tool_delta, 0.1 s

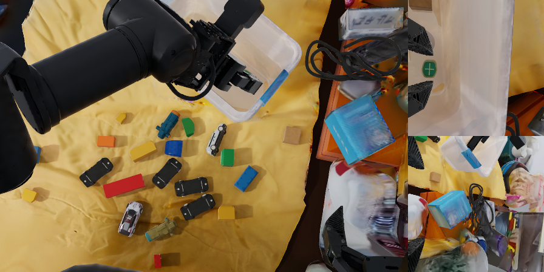R 251 767 43, 5 60 80, 100 -1 -5, 95. L 80 959 301, 41 90 16, 70 -19 -69, 40. Camera 993, 0 98 18, 100 0 0

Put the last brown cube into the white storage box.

L503500498500501500501
